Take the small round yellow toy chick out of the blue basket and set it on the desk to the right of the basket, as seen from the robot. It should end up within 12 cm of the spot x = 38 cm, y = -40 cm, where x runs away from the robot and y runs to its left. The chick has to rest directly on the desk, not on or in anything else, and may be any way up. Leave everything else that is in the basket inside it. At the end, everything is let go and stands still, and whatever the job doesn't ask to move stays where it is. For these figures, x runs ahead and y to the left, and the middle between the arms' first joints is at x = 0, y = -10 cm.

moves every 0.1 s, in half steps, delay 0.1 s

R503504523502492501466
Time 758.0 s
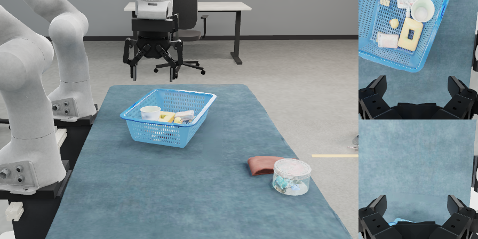C522 R480570497497600500400497500085e365482499 L477571624495600499400495499085e363482623

R508510545504482502466
R513520583504480500470
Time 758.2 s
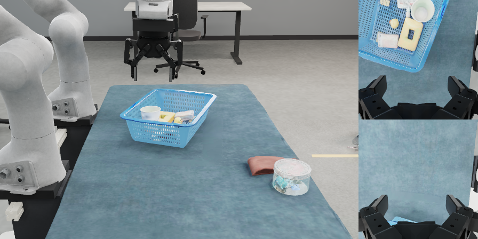C522 R480570499496600500400496495077e365482498 L477571624495600499400495499085e363482623

R518524600504480500478
R519528614504480500487
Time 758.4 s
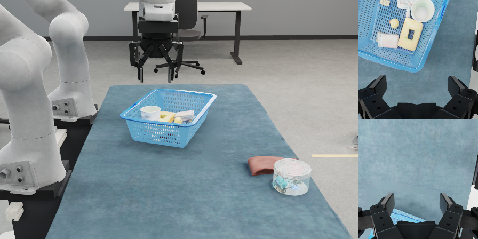C522 R482572509496600502401497487060e368481497 L477571624495600499400495499085e363482623

R520530617504482502500
R521532617504482502500
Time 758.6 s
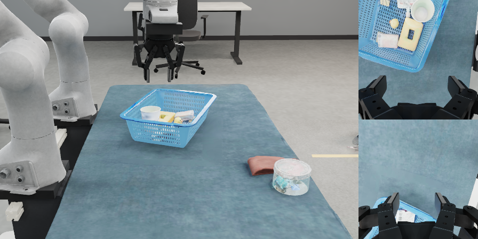C522 R483575521496600503402497479051e373479497 L477571624495600499400495499085e363482623

R521534617504480502500
R522534616504480500500
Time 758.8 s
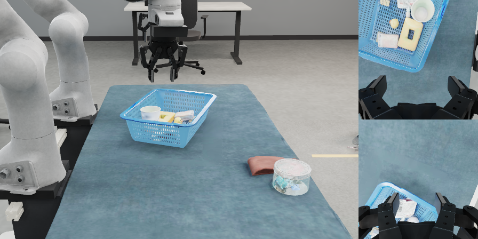C522 R485579534495600504404496472051e380477498 L477571624495600499400495499085e363482623

R520536615504482500500
R520540615504482500500
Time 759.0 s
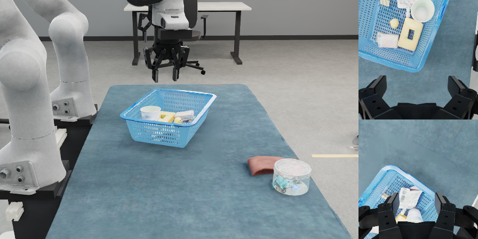C522 R487583546495600505407497465051e388475500 L477571624495600499400495499085e363482623

R520544615504480502500
R521548613504480502500
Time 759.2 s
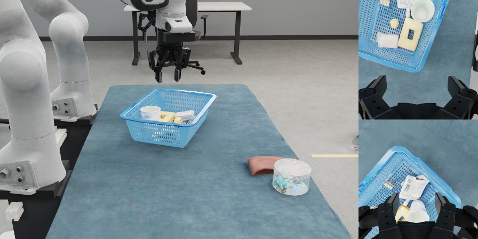C522 R489587558495600506409498458051e396475503 L477571624495600499400495499085e363482623

R521550613504480502500
R519556608504480500500
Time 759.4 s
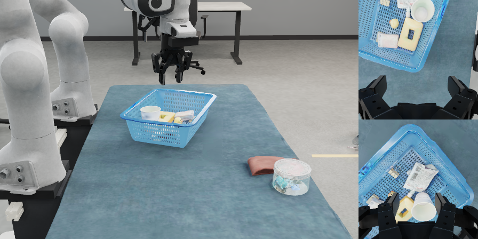C522 R491592570493600507413498451051e406475508 L477571624495600499400495499085e363482623

R519560603504482500500
R518564592504482502500
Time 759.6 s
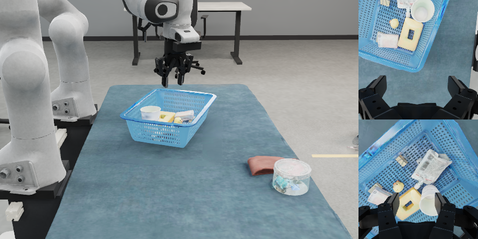C522 R492598582493599508417499444051e416477512 L477571624495600499400495499085e363482623

R517566584504480502500
R516552558504480500500
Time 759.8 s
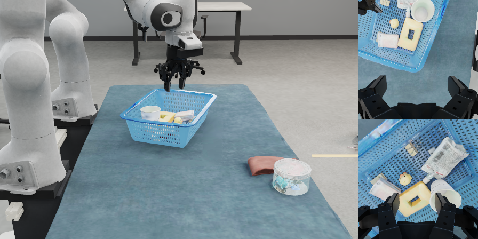C522 R493605591491599509421499438051e425481517 L477571624495600499400495499085e363482623

R509538537504480500500
R505514513502488501500
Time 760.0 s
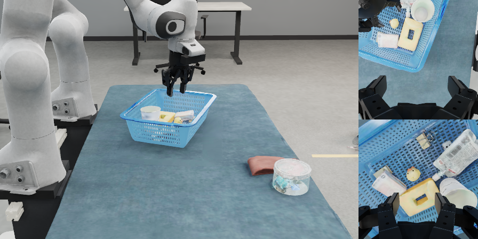C522 R495611597491599510426500432051e431484520 L477571624495600499400495499085e363482623

R502502505
hold
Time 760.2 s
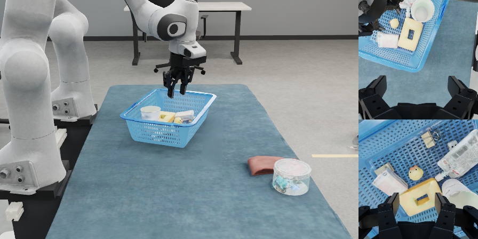C522 R495612598490599510429500430051e432485521 L477571624495600499400495499085e363482623

hold
hold
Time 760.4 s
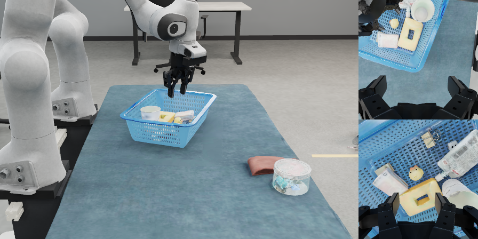C522 R495612598490599510428500430051e432485521 L477571624495600499400495499085e363482623

hold
R503520499
R506540501
R510574502
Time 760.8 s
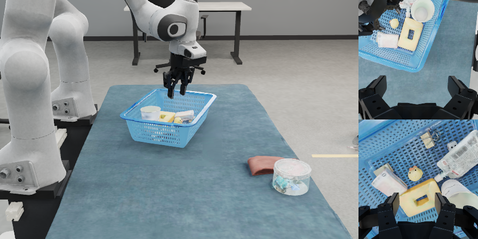C522 R495614598490599510429500430051e434486522 L477571624495600499400495499085e363482623

R510590502499502497500
R505584502
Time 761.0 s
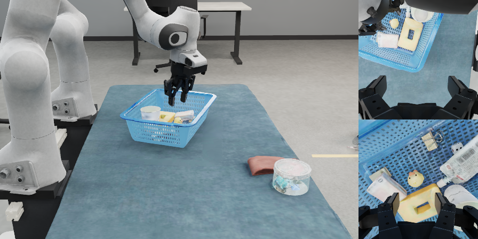C522 R496622597490599510429499430051e438489524 L477571624495600499400495499085e363482623

R502570505
R505546504
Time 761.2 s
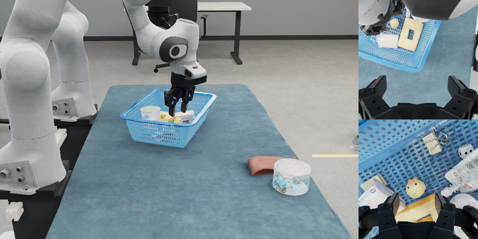C522 R496631598490599510428500430051e442493526 L477571624495600499400495499085e363482623

R505536502
R504526502
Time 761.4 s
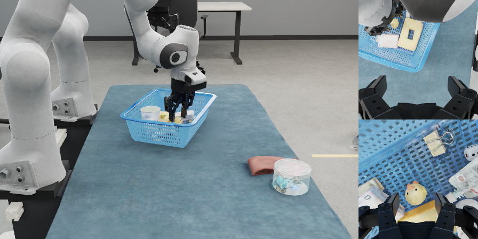C522 R496636598490599510428500430051e445495528 L477571624495600499400495499085e363482623

R501524503
R503516503
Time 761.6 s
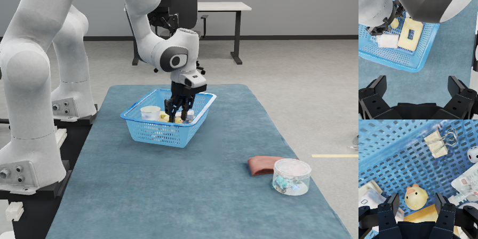C522 R496638598490599510428500430051e446496529 L477571624495600499400495499085e363482623

R504508502
hold
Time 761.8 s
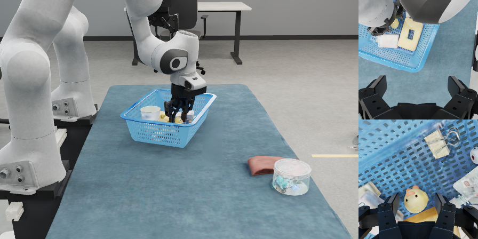C522 R496639598490599510428500430051e447497529 L477571624495600499400495499085e363482623

hold
hold
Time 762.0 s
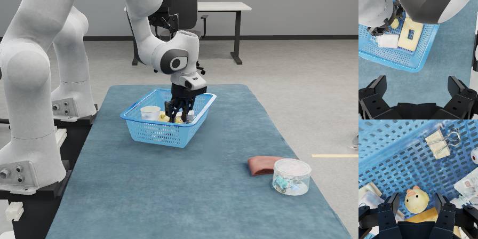C522 R496639598490599510428500430051e447497529 L477571624495600499400495499085e363482623

R500500500500500500460
R500500500500500500460
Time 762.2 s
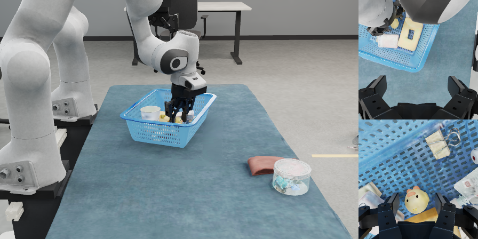C522 R496639598491599510428500430049e447497529 L477571624495600499400495499085e363482623

R500500500500500500460
R500500500500500500461
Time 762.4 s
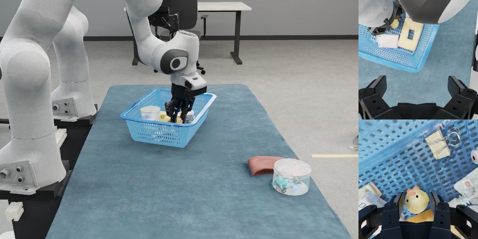C522 R496639598491599510428500430034e447497529 L477571624495600499400495499085e363482623

R500500500500500500470
R500500500500500500474
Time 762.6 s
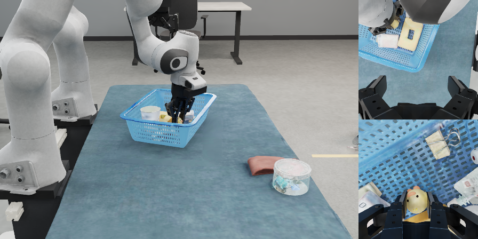C522 R496639598491599510428500430026e447497529 L477571624495600499400495499085e363482623

R500474500500500500474
R500450500500500500474
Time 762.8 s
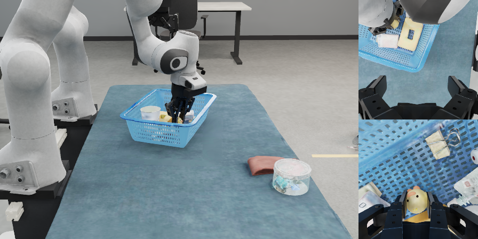C522 R496639598491599510428500430026e446497529 L477571624495600499400495499085e363482623

R498406499
R495386498
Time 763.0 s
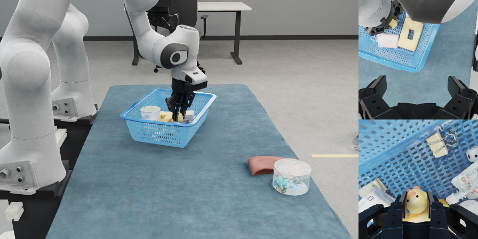C522 R497632598491599510428500431026e443493527 L477571624495600499400495499085e363482623

R495380472
R495388447
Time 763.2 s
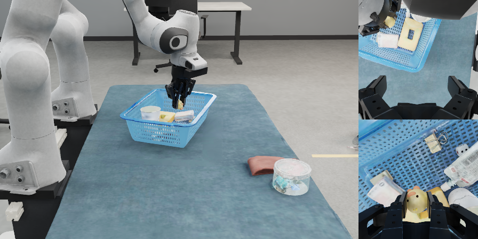C522 R497619597491599510428500431026e436488523 L477571624495600499400495499085e363482623

R496424408
R495454386
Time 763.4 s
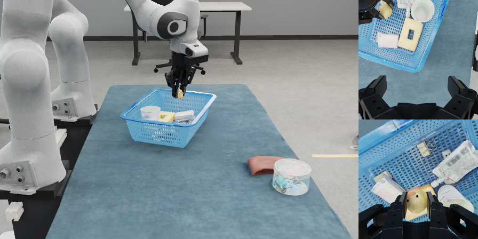C522 R497608591491599509428500431026e428482518 L477571624495600499400495499085e363482623

R492488371
R494500372
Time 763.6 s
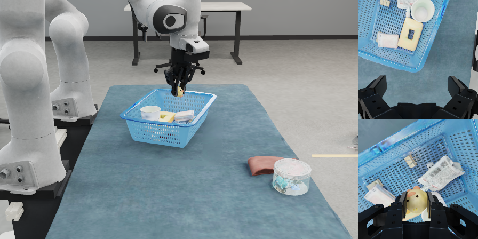C522 R496605578491599509428500431026e421479513 L477571624495600499400495499085e363482623

R495500375
R495500375
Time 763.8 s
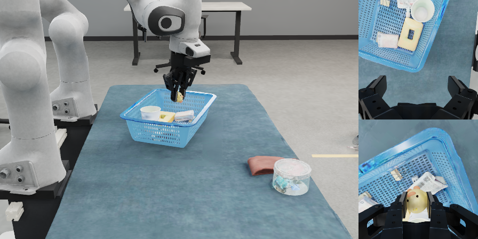C522 R496605564490599509428500431026e416477509 L477571624495600499400495499085e363482623

R496498373
R496500373
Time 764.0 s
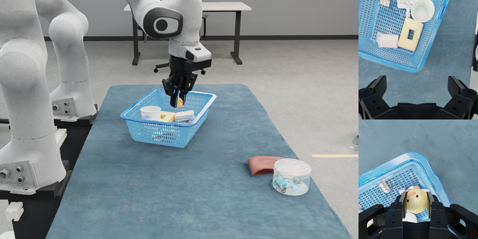C522 R496604550491599509428500431026e411476506 L477571624495600499400495499085e363482623

R496500373
R496500373
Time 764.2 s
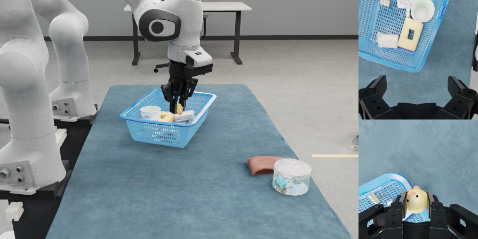C522 R496605536491599510428500431026e408475504 L477571624495600499400495499085e363482623

R494502372
R494504372
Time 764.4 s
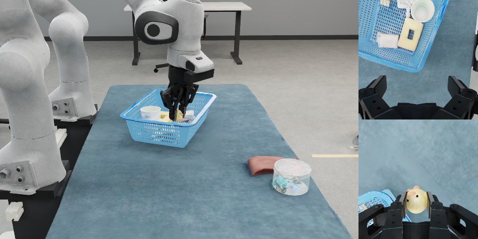C522 R495605523491599510428500431026e405475502 L477571624495600499400495499085e363482623

R496526378
R497546385
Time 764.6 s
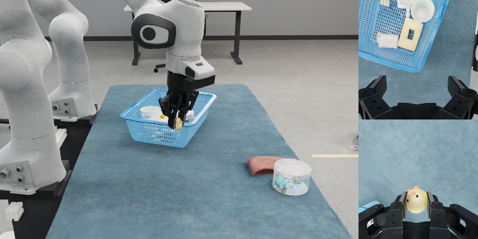C522 R495606509491599510428500431026e405475500 L477571624495600499400495499085e363482623

R500584408
R500604428
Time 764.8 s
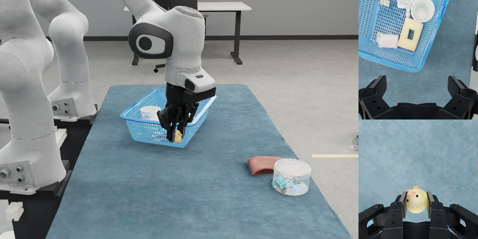C522 R494612497491599510428500431026e409475498 L477571624495600499400495499085e363482623

R502610461
R504602482
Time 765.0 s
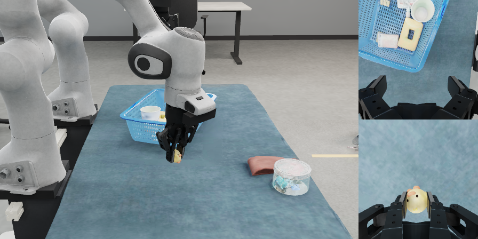C522 R494623491490599510428500431026e420477497 L477571624495600499400495499085e363482623

R506572496
R504550500
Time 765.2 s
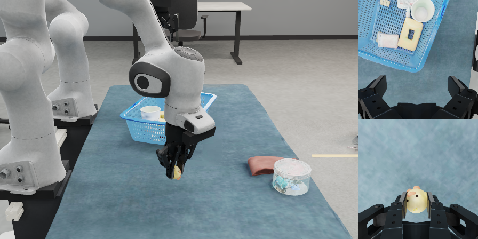C522 R494633489490599509428500430026e429480496 L477571624495600499400495499085e363482623

R504528502
R502524501
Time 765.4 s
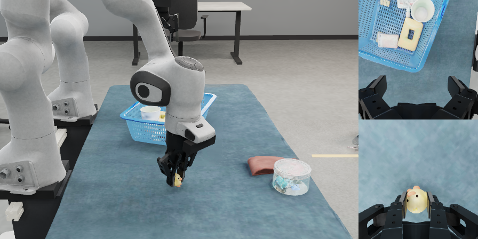C522 R494638489490599510428500430026e434483496 L477571624495600499400495499085e363482623

R502516501
R502506501
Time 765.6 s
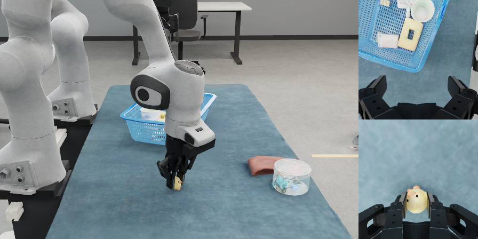C522 R494640489490599510428500430026e436483496 L477571624495600499400495499085e363482623

hold
hold
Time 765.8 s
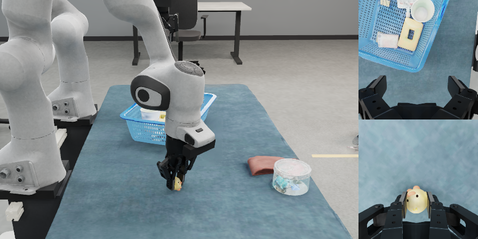C522 R494640489490599510428500430026e437484496 L477571624495600499400495499085e363482623

hold
R502502501500500500540
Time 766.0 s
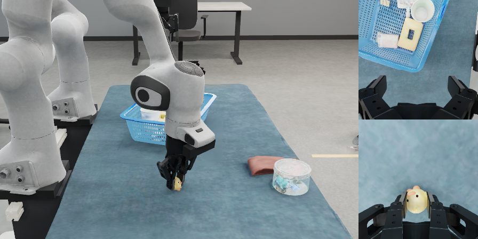C522 R494640489490599510428500430026e437484496 L477571624495600499400495499085e363482623

R502502501500500500540
R502500501500500500540
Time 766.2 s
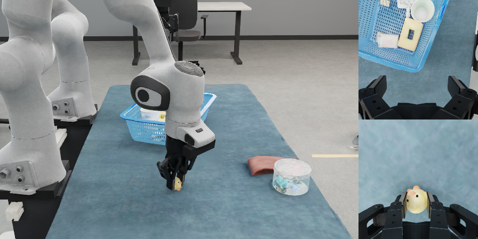C522 R494640489491599510428500430028e437484496 L477571624495600499400495499085e363482623

R502500501500500500540
R498474499500500500540
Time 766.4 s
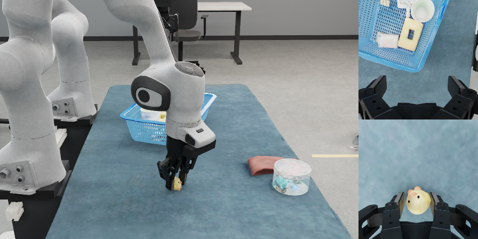C522 R495640490491599510428500430041e437484496 L477571624495600499400495499085e363482623

R498448499500500500540
R496408498500500500531
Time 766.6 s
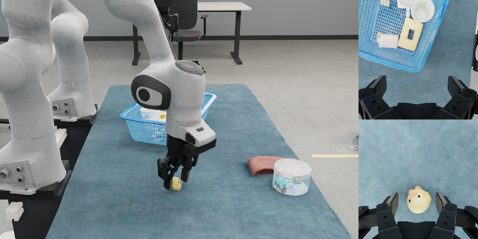C522 R495638489491599510428500430058e434483496 L477571624495600499400495499085e363482623

R494392499499500502524
R494404499499500502515
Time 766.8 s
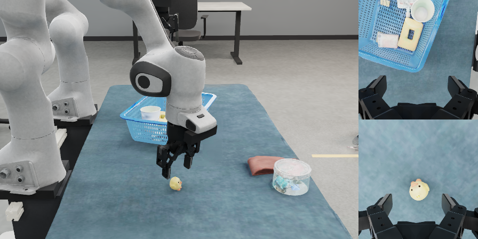C522 R495628489491599510428501430074e425479496 L477571624495600499400495499085e363482623

R494424499499500502507
R496466500
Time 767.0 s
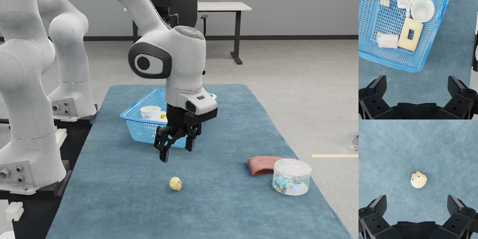C522 R495618489491599510428501430085e415476496 L477571624495600499400495499085e363482623

R496490498
R496504498
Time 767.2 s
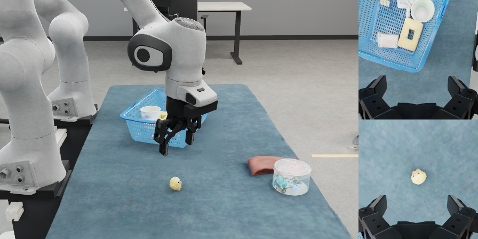C522 R495615490491599510428500430085e412475497 L477571624495600499400495499085e363482623

hold
hold
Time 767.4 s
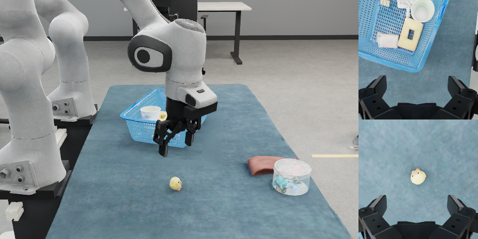C522 R495615489491599510428500430085e413476497 L477571624495600499400495499085e363482623

hold
hold
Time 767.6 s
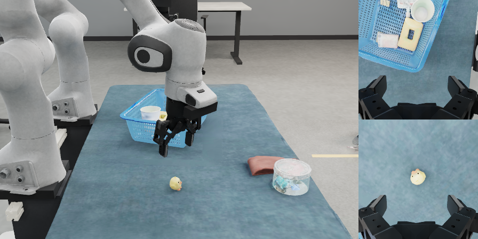C522 R495615489491599510428500430085e413476496 L477571624495600499400495499085e363482623

hold
hold
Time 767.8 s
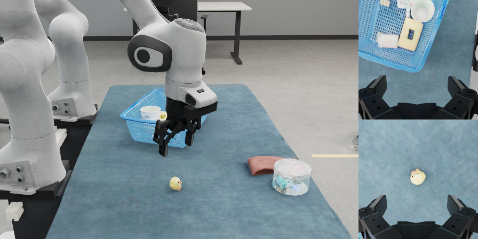C522 R495615489491599510428500430085e412476496 L477571624495600499400495499085e363482623

hold
hold
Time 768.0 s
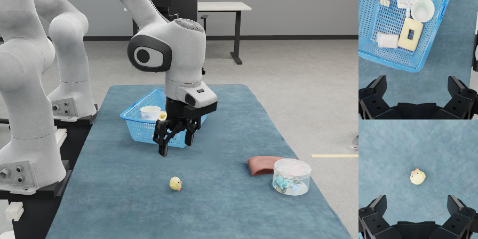C522 R495615489491599510428500430085e412476496 L477571624495600499400495499085e363482623

hold
hold
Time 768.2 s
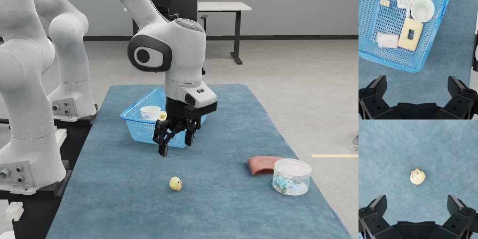C522 R495615489491599510428500430085e412476496 L477571624495600499400495499085e363482623

hold
hold
